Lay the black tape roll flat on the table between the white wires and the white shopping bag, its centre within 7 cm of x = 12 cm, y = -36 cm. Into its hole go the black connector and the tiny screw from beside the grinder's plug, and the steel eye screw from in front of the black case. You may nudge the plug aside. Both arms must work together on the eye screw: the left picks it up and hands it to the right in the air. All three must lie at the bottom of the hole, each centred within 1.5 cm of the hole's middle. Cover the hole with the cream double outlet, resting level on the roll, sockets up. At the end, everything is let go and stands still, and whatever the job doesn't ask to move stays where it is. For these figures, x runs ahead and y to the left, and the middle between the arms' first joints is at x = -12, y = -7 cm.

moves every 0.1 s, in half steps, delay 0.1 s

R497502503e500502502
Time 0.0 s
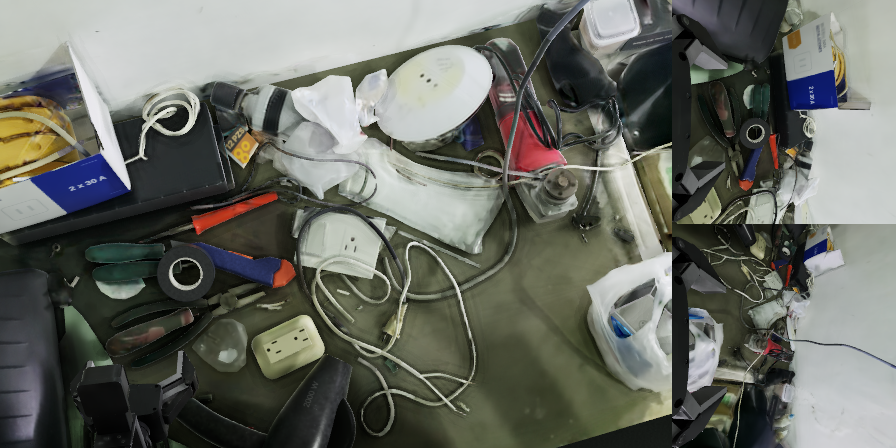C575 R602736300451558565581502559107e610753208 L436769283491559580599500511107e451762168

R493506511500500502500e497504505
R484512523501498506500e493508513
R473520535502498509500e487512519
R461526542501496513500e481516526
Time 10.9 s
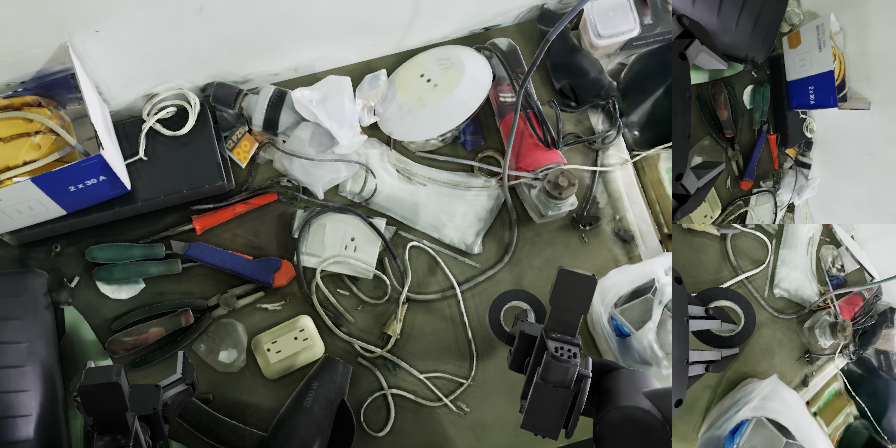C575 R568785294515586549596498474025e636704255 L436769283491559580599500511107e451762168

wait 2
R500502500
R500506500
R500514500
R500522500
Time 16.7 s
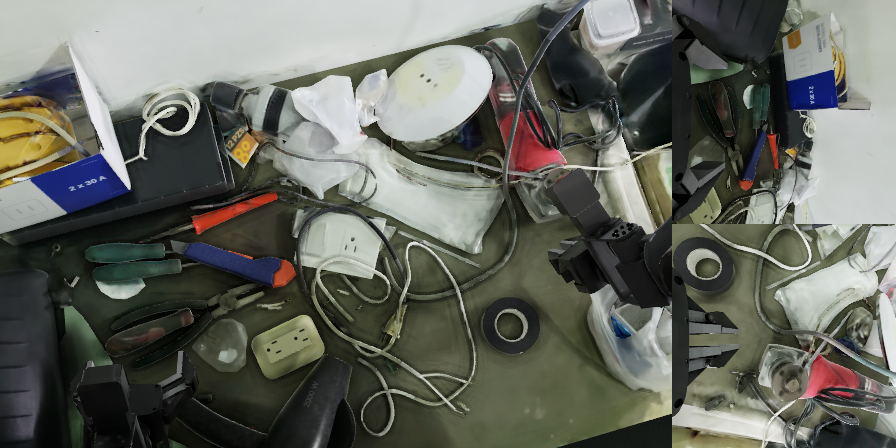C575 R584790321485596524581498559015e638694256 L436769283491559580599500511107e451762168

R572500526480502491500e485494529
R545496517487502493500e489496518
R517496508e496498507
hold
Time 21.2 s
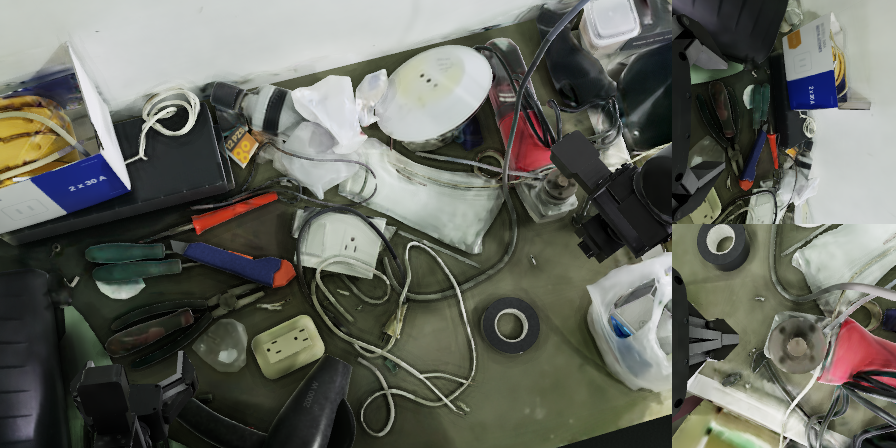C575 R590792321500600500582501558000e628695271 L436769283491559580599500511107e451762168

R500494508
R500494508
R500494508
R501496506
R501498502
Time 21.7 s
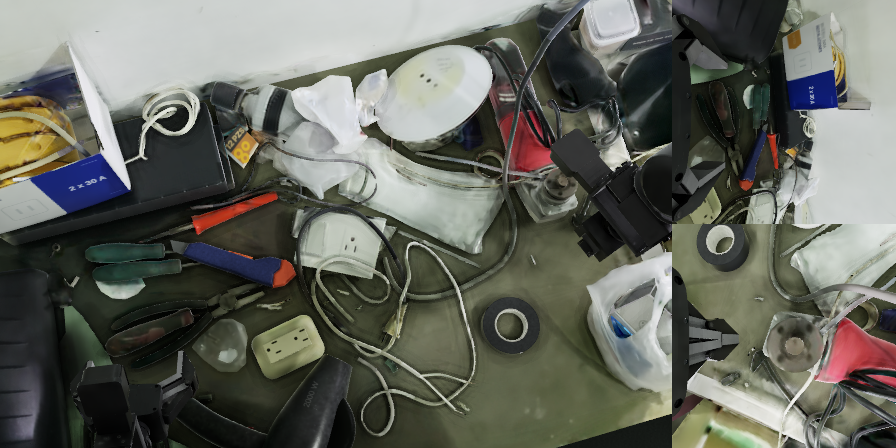C575 R590791322500600500582500558000e627695271 L436769283491559580599500511107e451762168

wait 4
R494500501e497500503
R471500499501504502500e494496509
R446502495502506507500e488490514
R436502490501510506500e488486516
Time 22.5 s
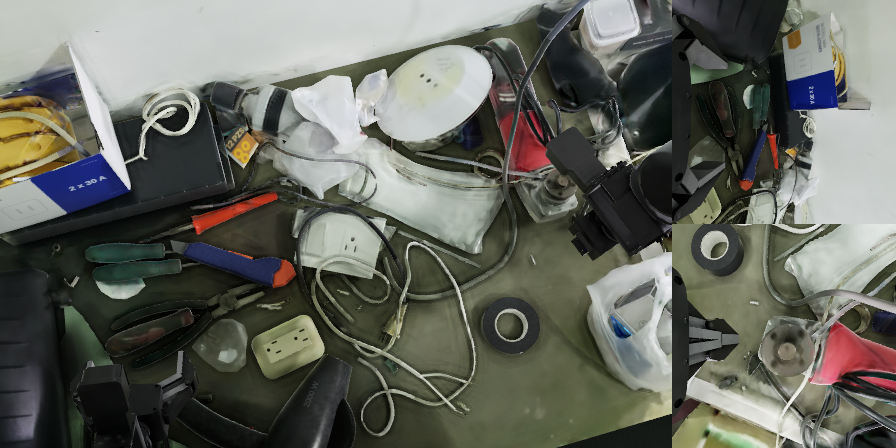C575 R584791322497600502583501555000e626694273 L436769283491559580599500511107e451762168

R439498489499516504500e485482519
R449496489500520500500e485478517
R465494485499522496500e486476513
R479494485496522493500e489478512
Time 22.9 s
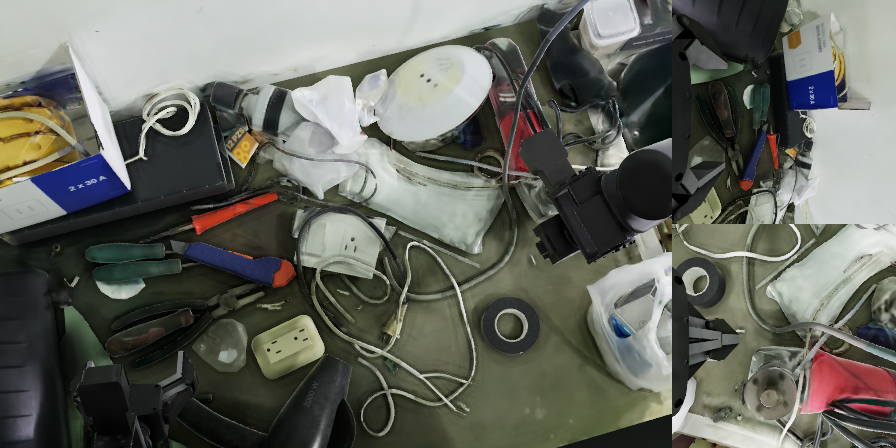C575 R573790319497600502591502542000e624690276 L436769283491559580599500511107e451762168

R493496488496518493500e489482510
R500498492497512495500e495486505
R501500494e498494501
hold
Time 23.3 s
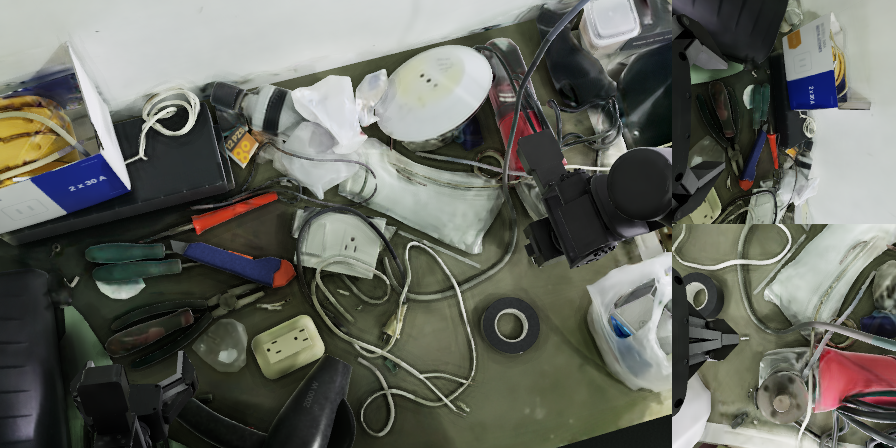C575 R572789318500600500594500533000e622687277 L436769283491559580599500511107e451762168

hold
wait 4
R500504500500498500506
R500508500500498500506
R500516500500496500509
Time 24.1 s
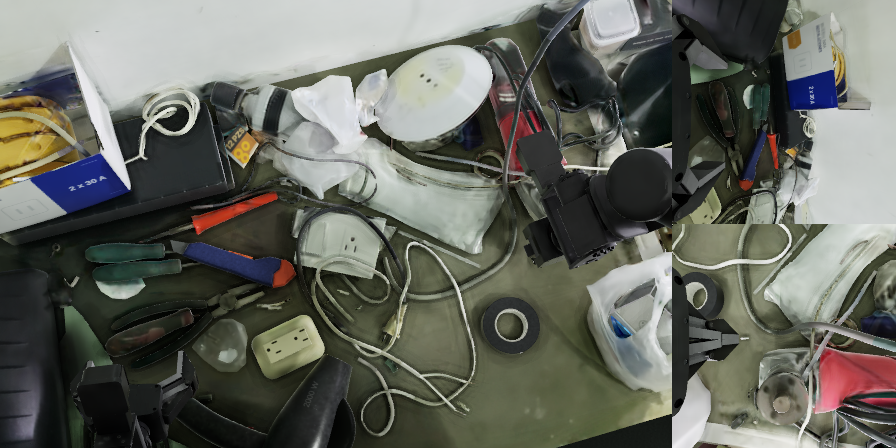C575 R572790318500600500594500534001e622688278 L436769283491559580599500511107e451762168

R502520500500494500508
R502524500500494500510
R502526500500494500507
R500526498500494500507
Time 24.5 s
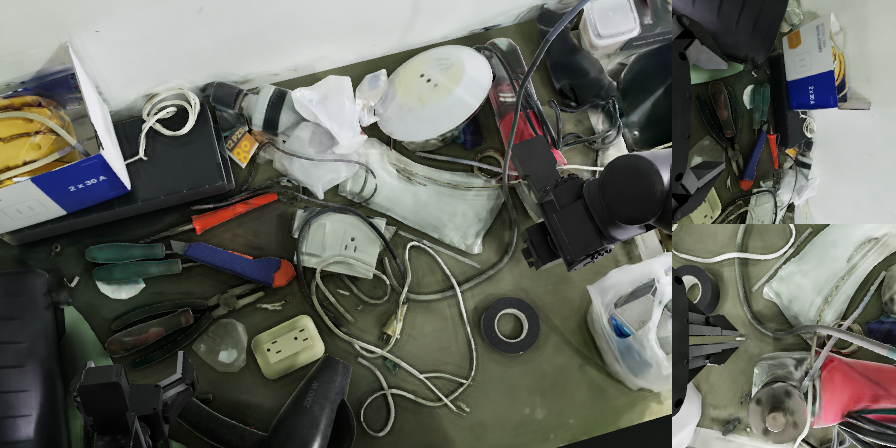C575 R572794318500600500592500538012e621689279 L436769283491559580599500511107e451762168

R500524498
R502520499
R502518500
R502514500
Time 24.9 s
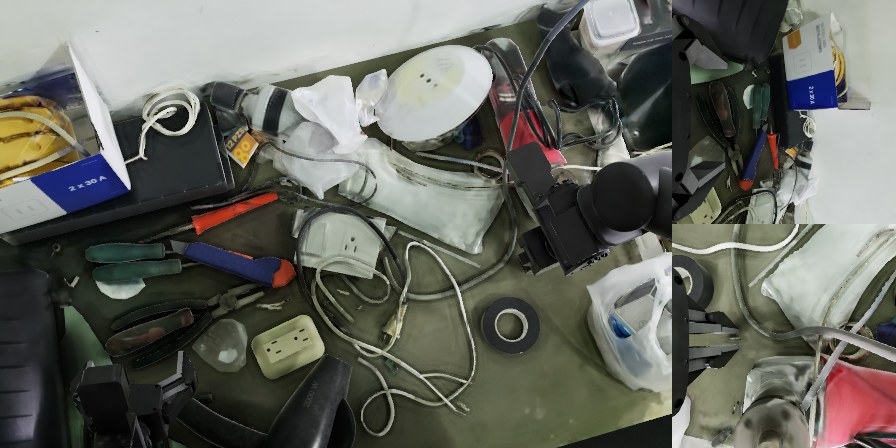C575 R572798318500600500592500540016e620690280 L436769283491559580599500511107e451762168

R502510500
R502508500
R500506500
hold
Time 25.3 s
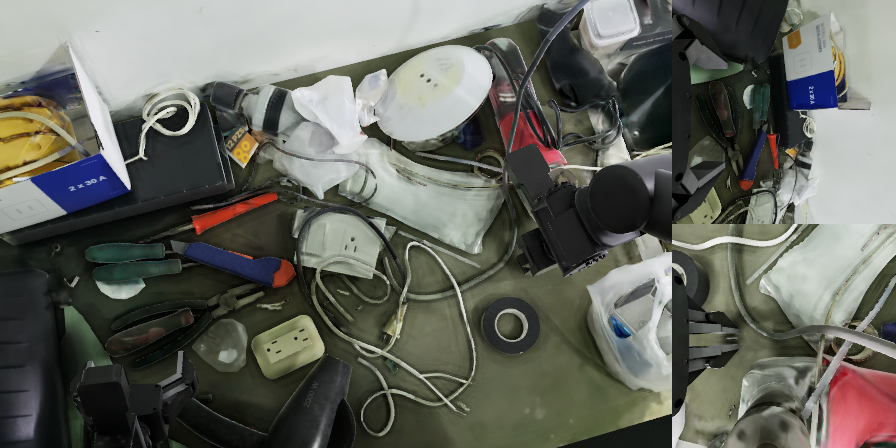C575 R572800318500600500592500540016e619691280 L436769283491559580599500511107e451762168

hold
R502502500500500500495
R502502500500500500495
R500502500500500500494
R500502500500500500495
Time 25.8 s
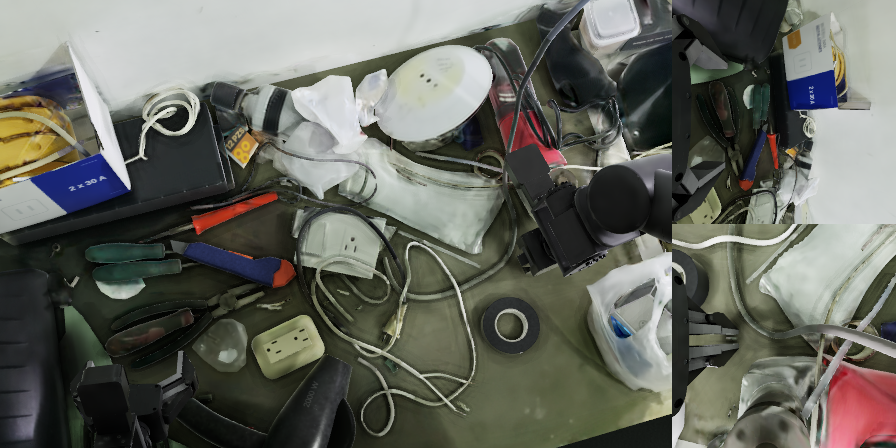C575 R572800318500600501592499540012e619691280 L436769283491559580599500511107e451762168

R500502500500500500495
R500502498498500500495
R499502498498500500495
hold
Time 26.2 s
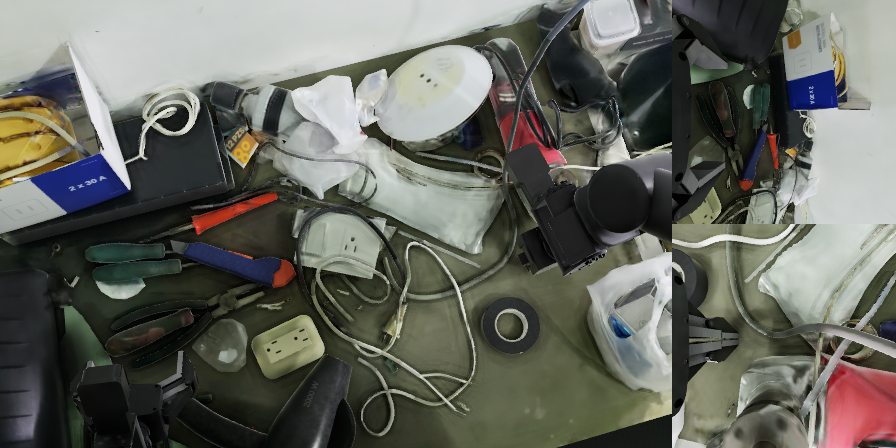C575 R572800318501600500592499540003e619690280 L436769283491559580599500511107e451762168

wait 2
R500498498500500502506
R500492498
R499484496500496500500
R499478498500494500500
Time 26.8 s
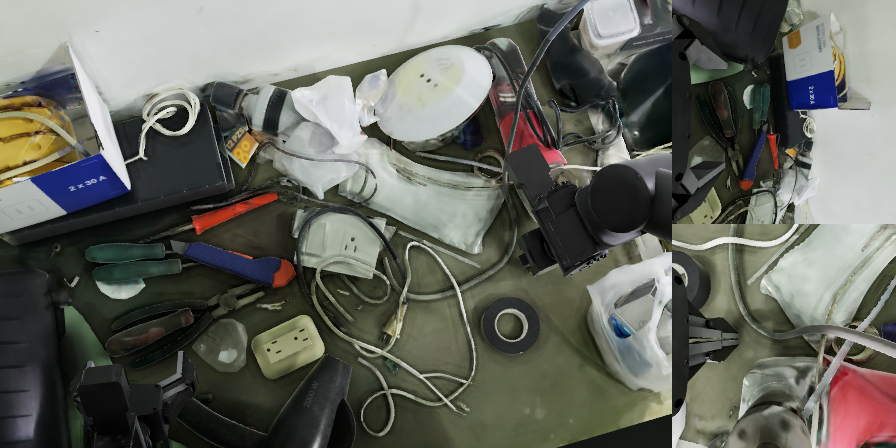C575 R572799317500600500591500541003e619690280 L436769283491559580599500511107e451762168

R497474497500488500500
R497474497502482500500
R493474494502480500500
R493474494502482500500
